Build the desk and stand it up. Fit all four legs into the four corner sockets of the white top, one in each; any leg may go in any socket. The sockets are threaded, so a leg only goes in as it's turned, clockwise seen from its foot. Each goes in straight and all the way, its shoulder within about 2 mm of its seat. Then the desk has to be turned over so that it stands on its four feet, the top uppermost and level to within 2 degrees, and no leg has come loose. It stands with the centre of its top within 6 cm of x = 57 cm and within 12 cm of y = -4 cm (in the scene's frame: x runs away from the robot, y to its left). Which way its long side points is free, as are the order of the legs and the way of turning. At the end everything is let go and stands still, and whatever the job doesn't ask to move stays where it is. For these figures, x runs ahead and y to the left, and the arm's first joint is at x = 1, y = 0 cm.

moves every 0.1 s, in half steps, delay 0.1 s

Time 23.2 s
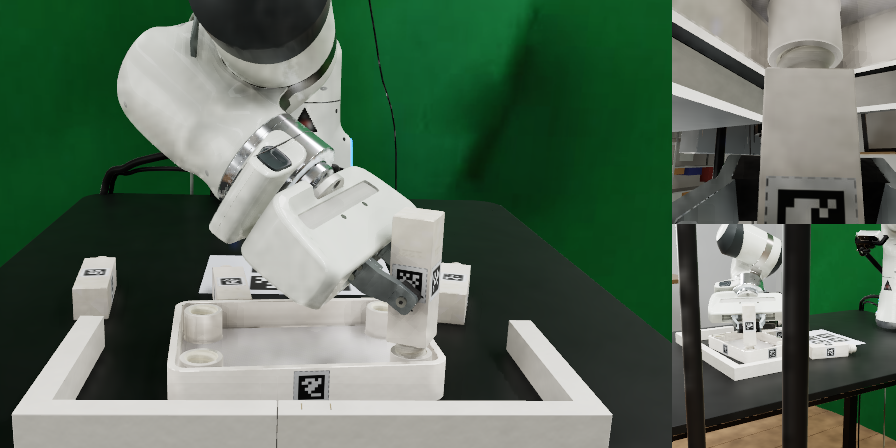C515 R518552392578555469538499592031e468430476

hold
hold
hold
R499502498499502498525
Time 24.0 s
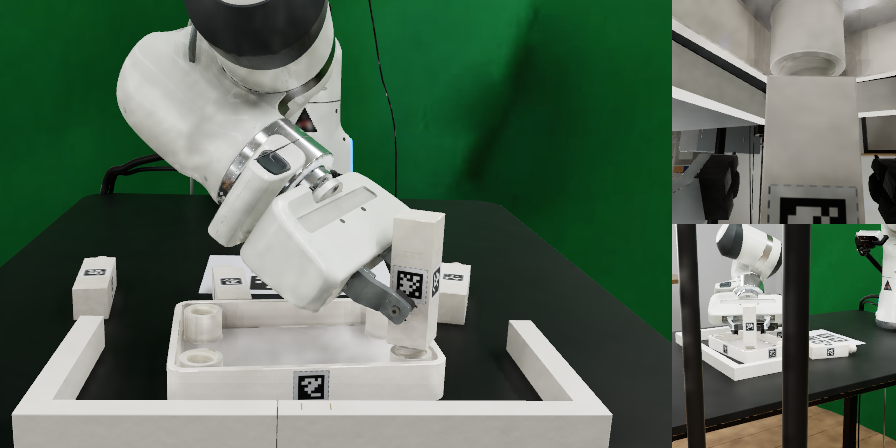C515 R518553392578554468539500592055e468431476

R502496499
R502496499
R499476503501500504500
R495456504504500509500
R494446507509500518500
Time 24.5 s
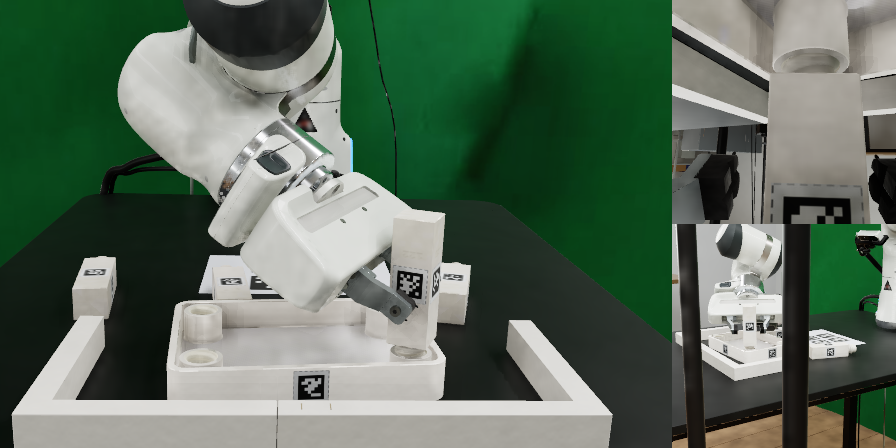C515 R518552391577554467539501592055e469430476

R493438509513500527500
R498450518519498538500
R499466526525496546500
R498480529527496552500
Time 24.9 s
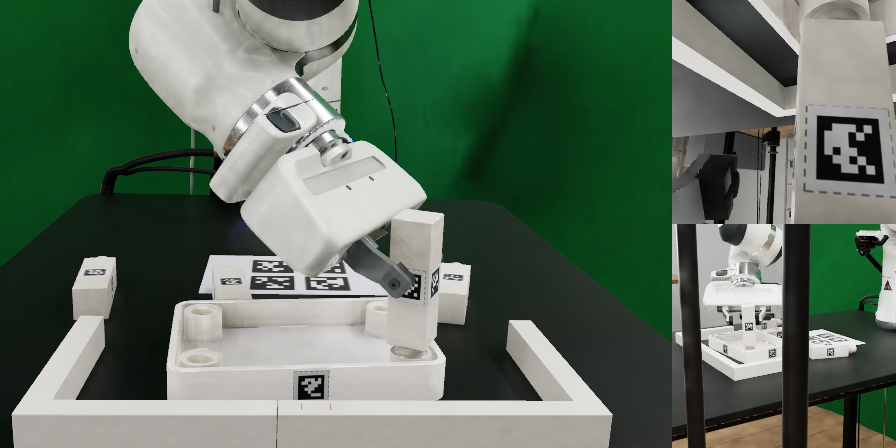C515 R518546389568566469540501592055e475425479

R496488527527498554500
R493490526526498554500
R491490525526500554500
R488490524524500555500
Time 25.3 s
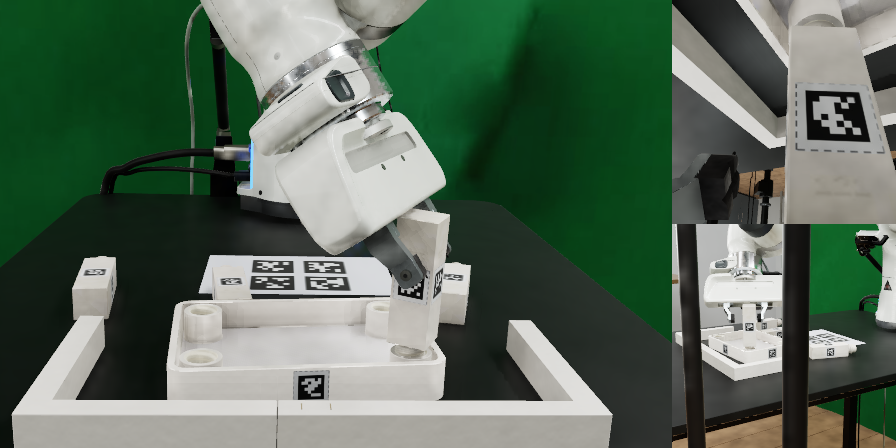C515 R519546390548585480538500592055e486422481

R486490525524500555500
R486490525523502553500
R486490525523502553500
R485490523525502553500
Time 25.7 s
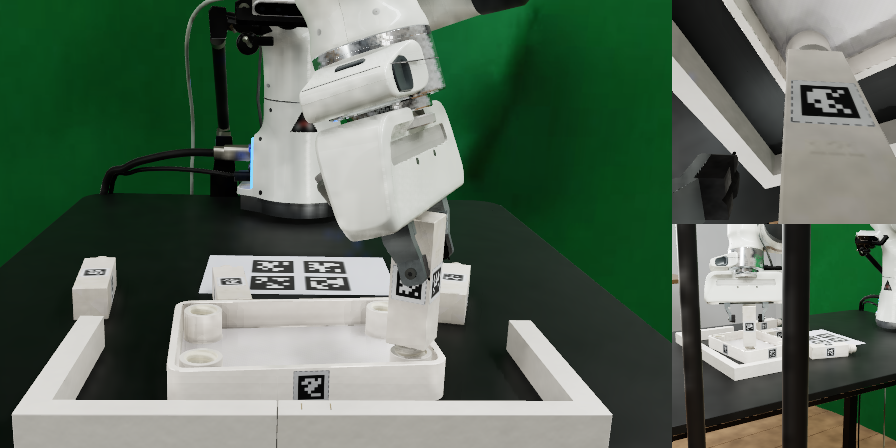C515 R519546391523597490538501593055e497420482

R485488517525502553500
R485488510517502538500
R483492507511502523500
R478498504508502514500
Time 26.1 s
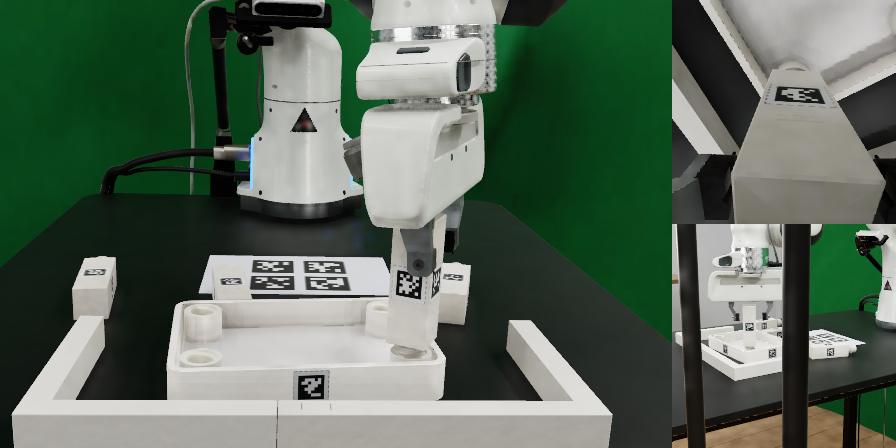C515 R521544392505600497537500593055e504420484

R472502505506504510500
R474502504506504510500
R478502504506502509500
R484502504503502507500
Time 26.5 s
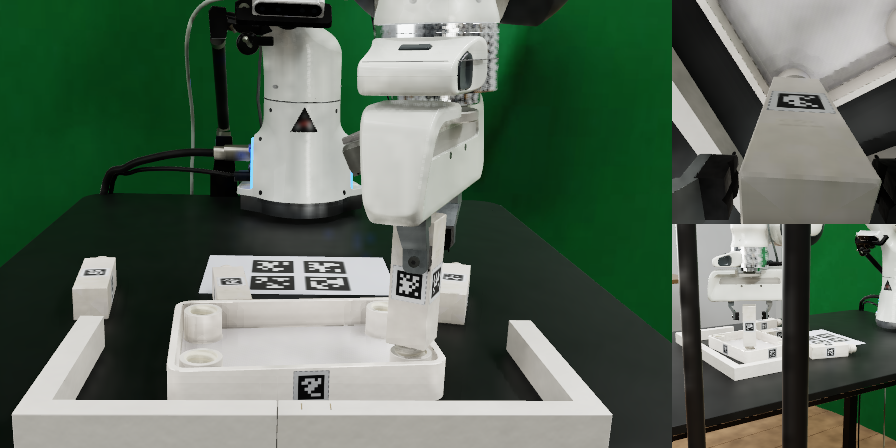C515 R518544393502600499538500592055e505420484

R492500501
R496500501
hold
hold
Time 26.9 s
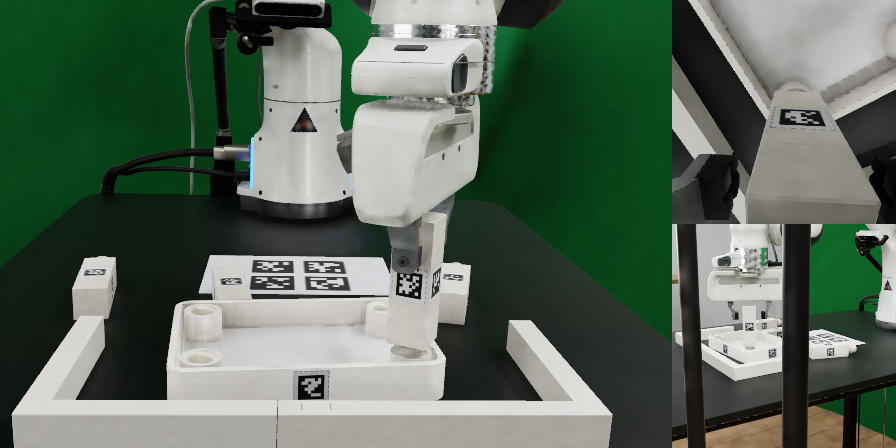C515 R517544393500600500539500592055e505420484

hold
R498500501500502500476
R496500500500504500476
R494500500500510500488
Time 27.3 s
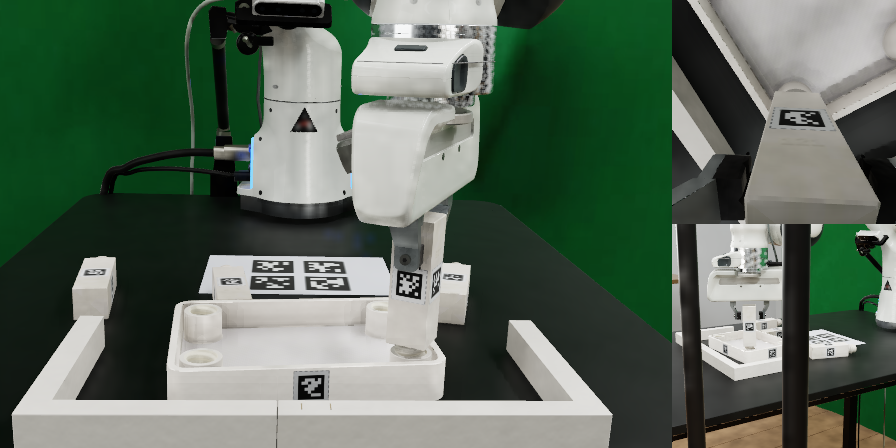C515 R517544393500600500540500592033e505420484

R494500500500514500500
R494500502500538500500
R499500503500558500500
R501500502500590500500
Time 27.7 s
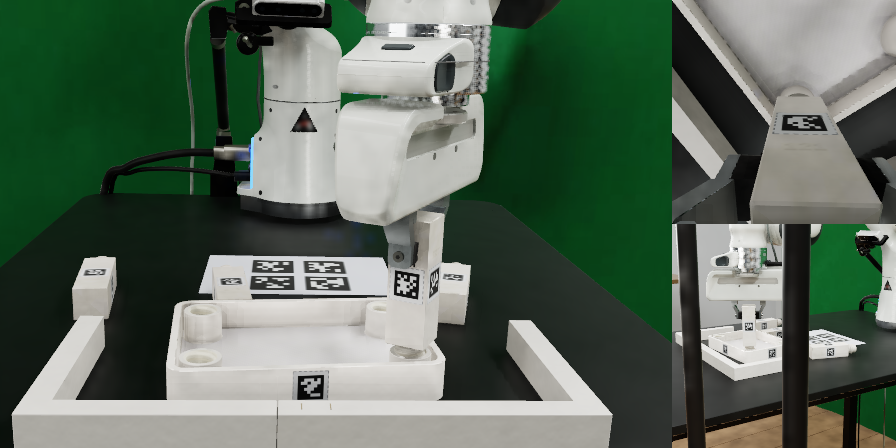C515 R516544393500600500554500584032e505420485

R503502503499614498500
R507502502499630498500
R508504503499636496500
R509504501499638496500
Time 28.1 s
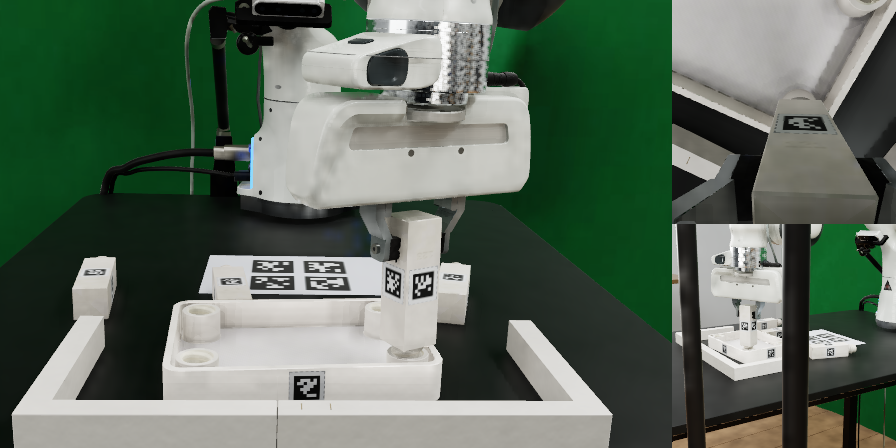C515 R515544393498600500593502536032e509420486

R506504500498640494500
R506504498498640494500
R506504498499640496500
R506504498499640496500
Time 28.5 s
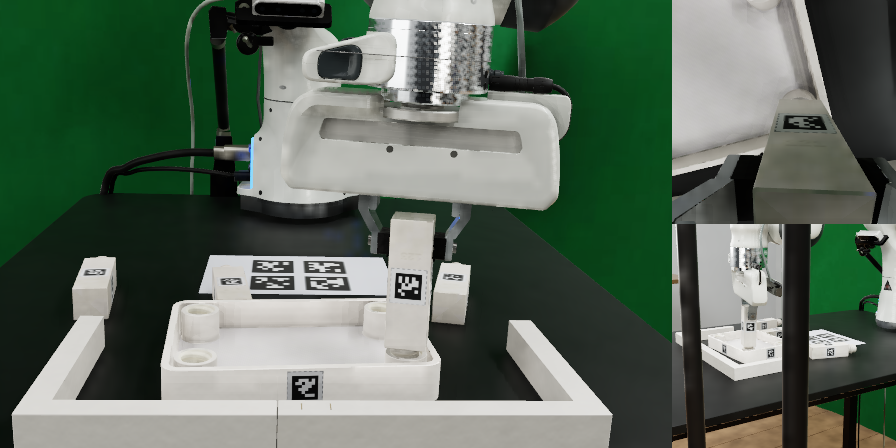C515 R516544393498600500593502464032e514421487

R506504498499640496500
R505504496497640497500
R505504496497640497500
R505504496497642497500
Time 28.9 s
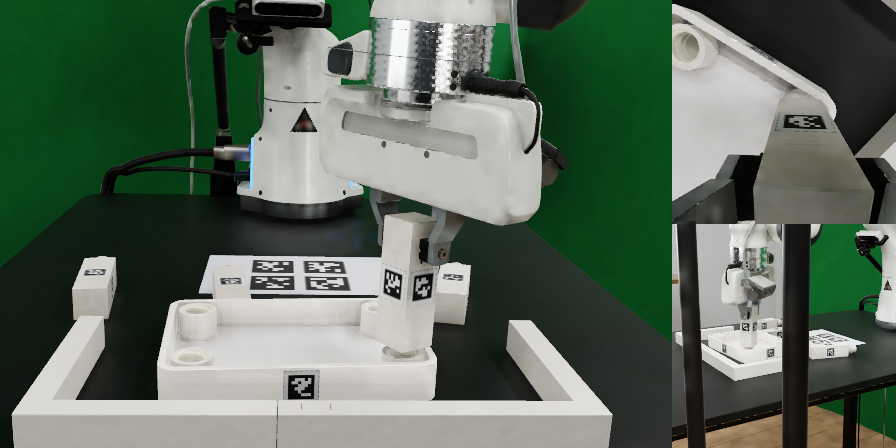C515 R516544393498600501545502411032e519422488

R504504499499642496500
R504504499499598496500
R504504499499556496500
R503504497499524496500
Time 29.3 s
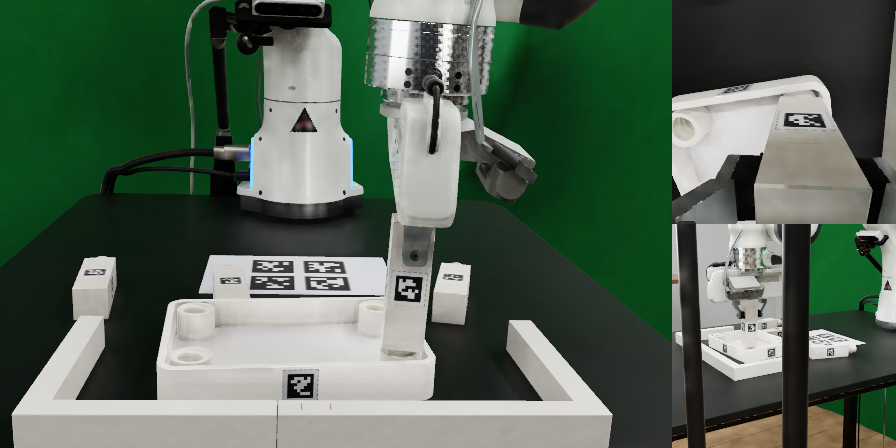C515 R516544393497600501490501401032e523424489

R504504499498512494500
R506504498498506494500
R506504498498506494500
R506502500
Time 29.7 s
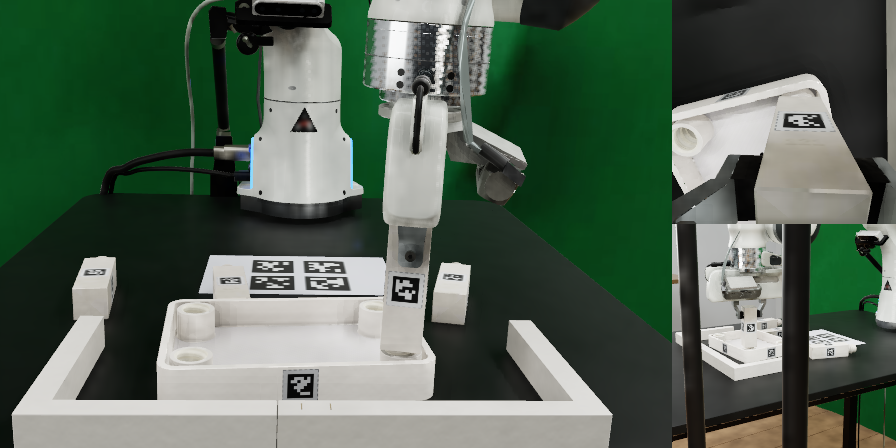C515 R516544393499600501485501401032e524424489

R504502500
R504502500
hold
hold
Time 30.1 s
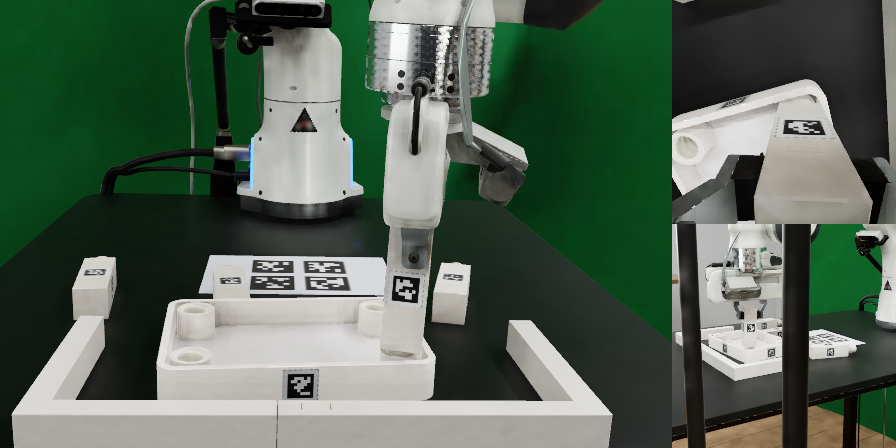C515 R517544393500600500483500401032e524425489

hold
hold
hold
hold
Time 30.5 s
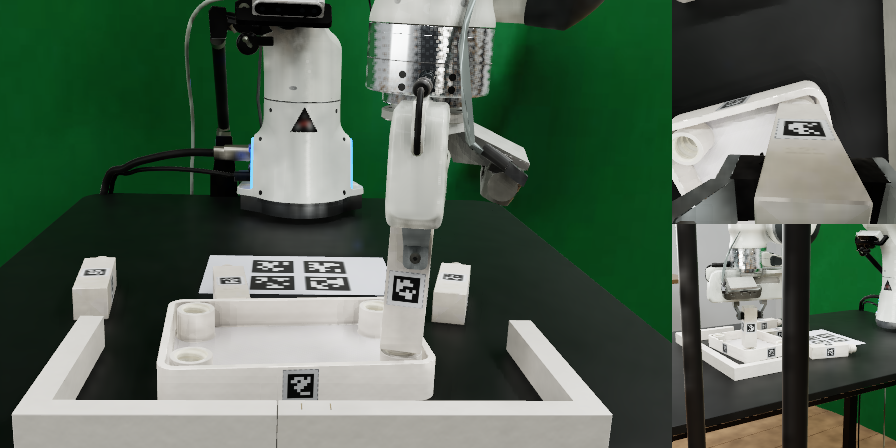C515 R517544393500600500484500401032e525425489

R491500499500494500536
R487500499500490500536
R487500499500464500522
R489500500500440500500
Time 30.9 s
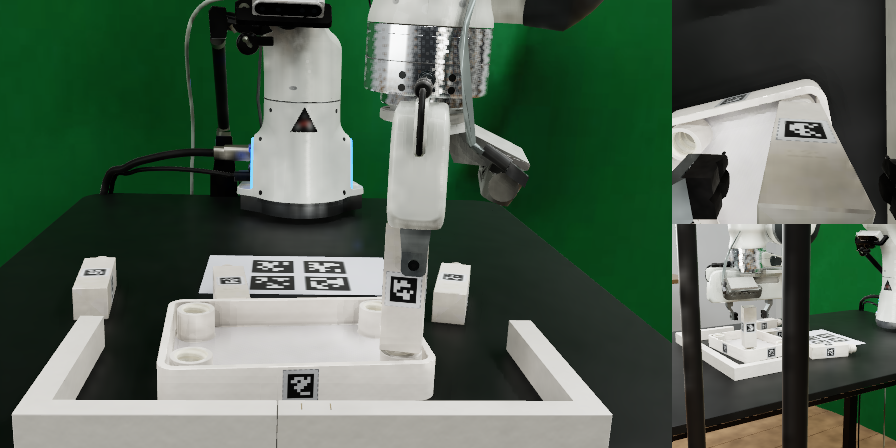C515 R516544393500600501491501400067e524425488

R491500499500404500500
R494498500500378500500
R496494500498360501500
R497484499499352498500
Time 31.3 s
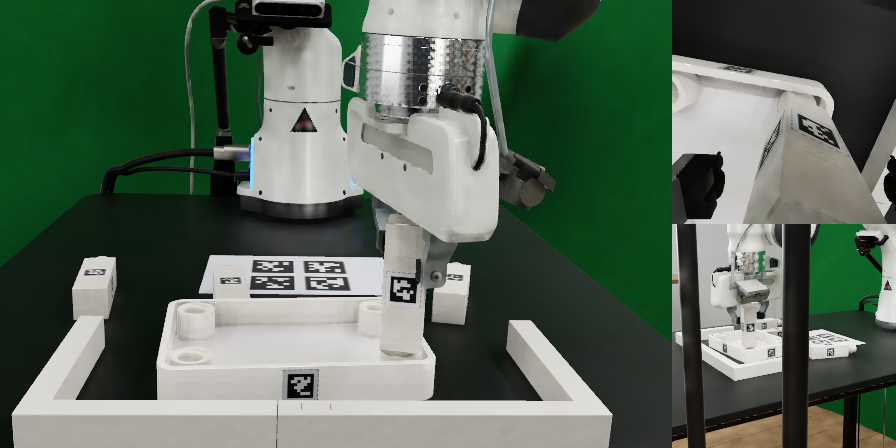C515 R515547393499600501546501411067e522425487

R500478500499350498500
R501474502499348496500
R501472502497348497500
R500474504497348497500
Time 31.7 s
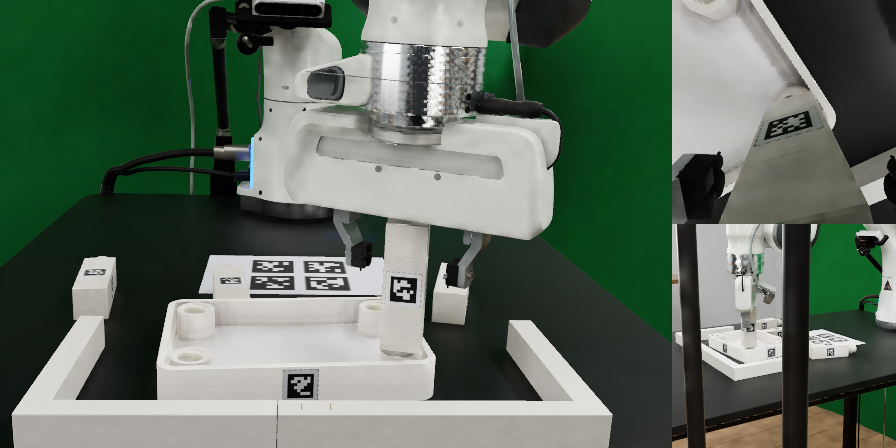C515 R515547392500600501596501471067e515424484

R498476507497348499500
R500476511497348499500
R500478511496348500500
R500476511496348500500
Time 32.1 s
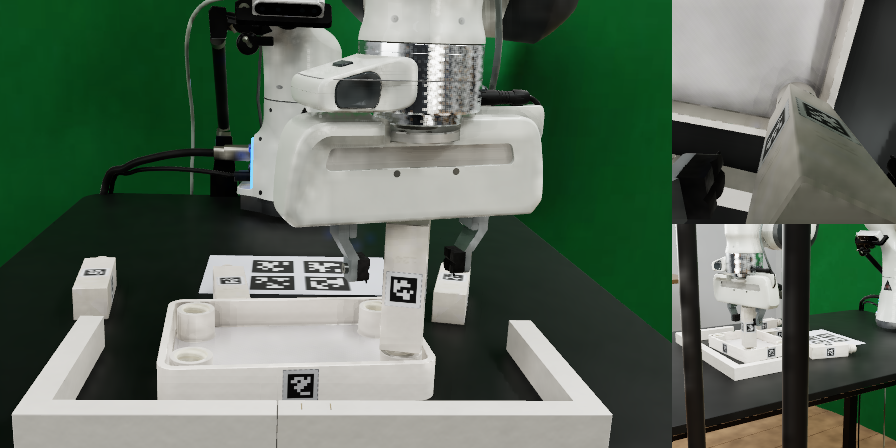C515 R515547392501600502587499549067e509423483

R500476511496346500500
R498476511496346500500
R498474511496346500500
R498474511496348500500
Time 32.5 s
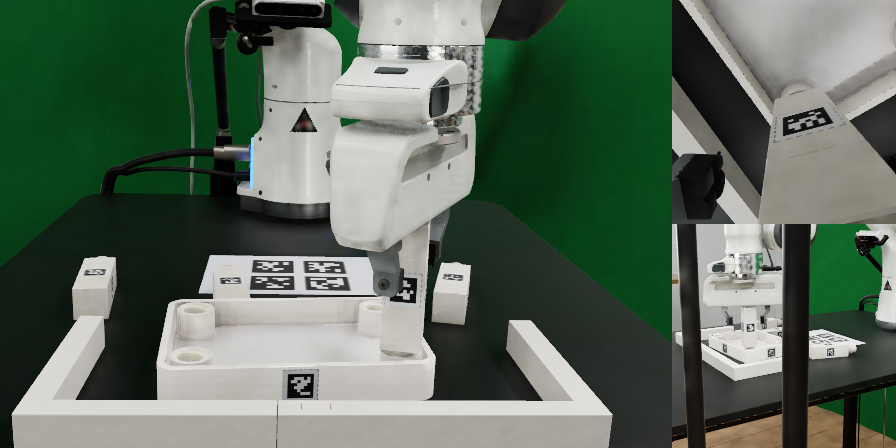C515 R515548392501600502525498597067e503422481

R498474511496348500500
R498474511496348500500
R499474513496346501500
R497474514496346501500
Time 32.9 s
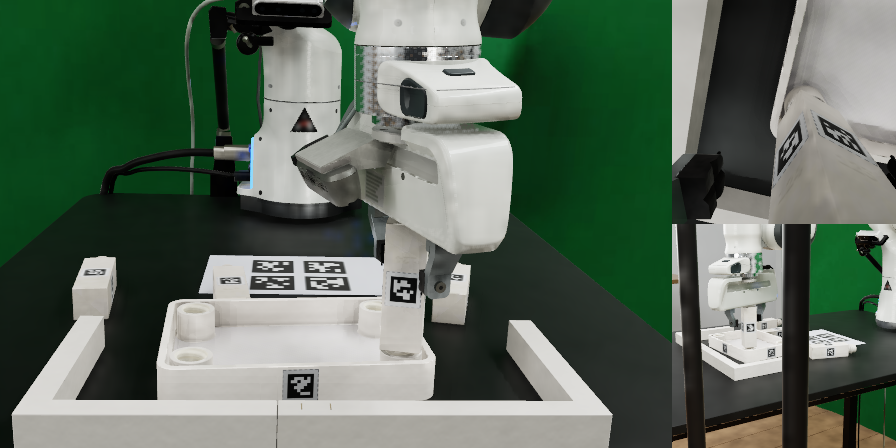C515 R515548391502600502448500585067e497422480

R497474514496346501500
R496474512496346501500
R496476512497394503500
R497478510497440503500
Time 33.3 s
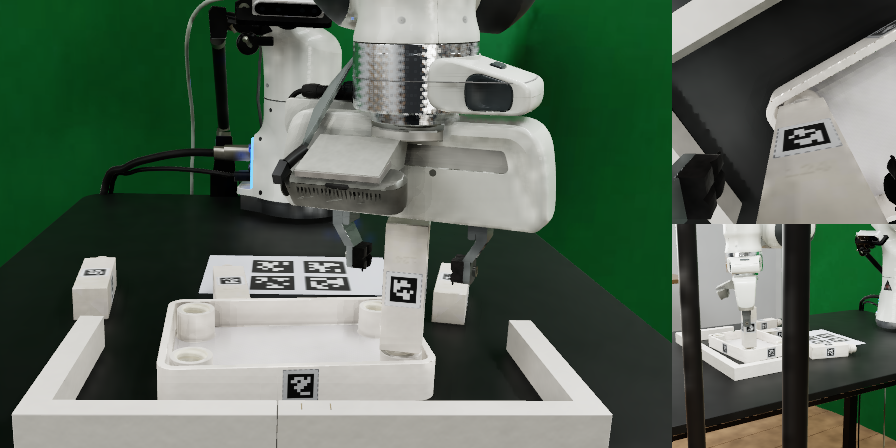C515 R515547392502600502404502527067e492422480

R497480510498474505500
R499482509498486505500
R499482509498492505500
R497482508498494505500
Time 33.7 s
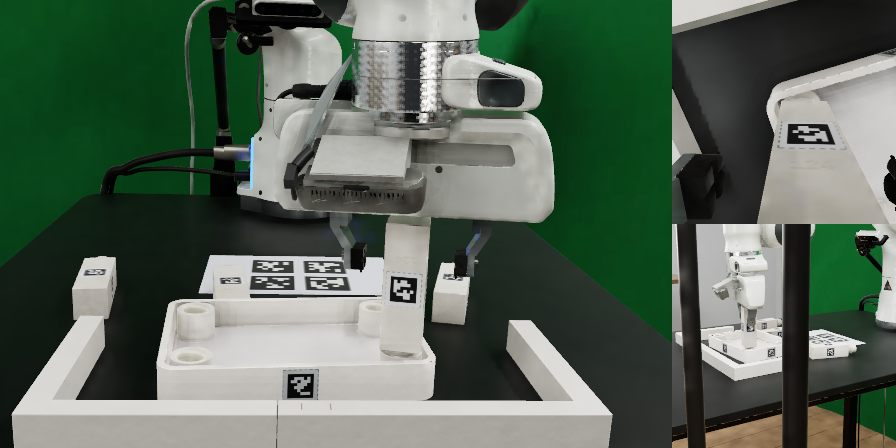C515 R515547392502600502401502517067e490422480

R497482508497496503500
R495484509
R495486509
R498492505
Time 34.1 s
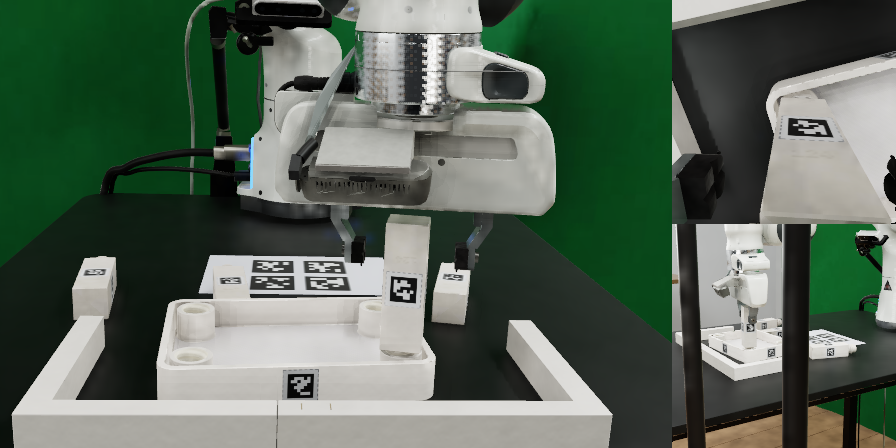C515 R515545393501600501401501514067e490421481

R501496504
hold
R504504499
R501504497
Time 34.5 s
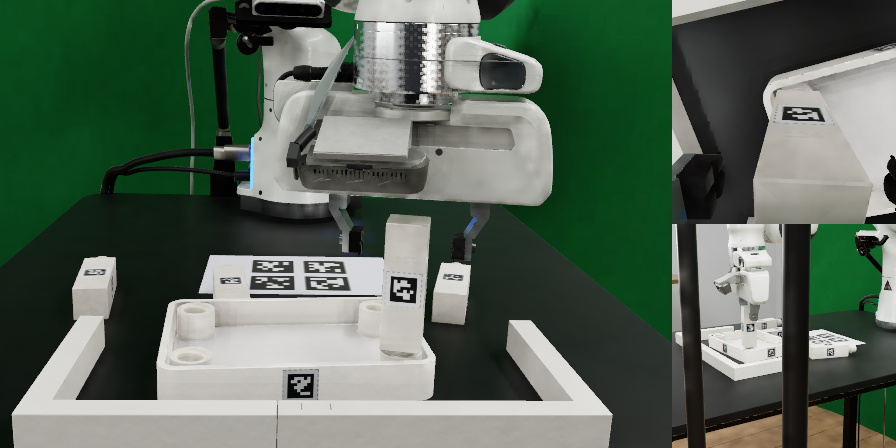C515 R515544394500600501401500515067e489420482

R500504496
R500504496
R500504496
R500504496
R500504496
R500504496
R500502496500502500464
R500502494500506500464
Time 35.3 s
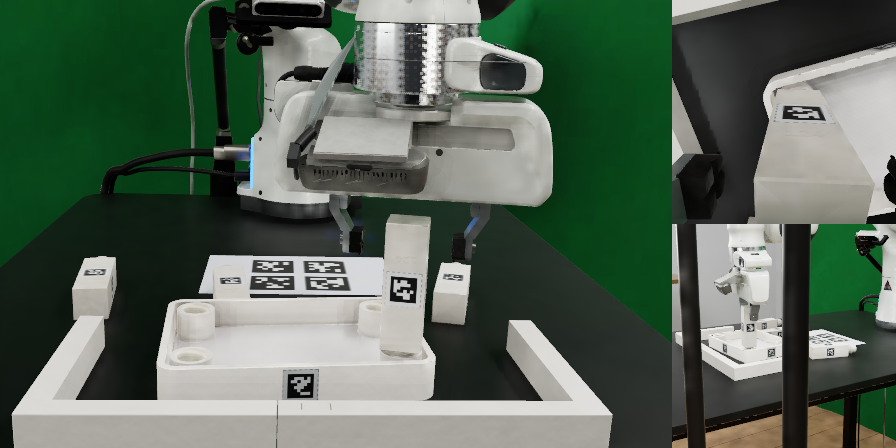C515 R515544394500600501401500515054e489420482

R500500494500512500478
R500500494500516500495
R500500494500540500500
R502500495500562500500
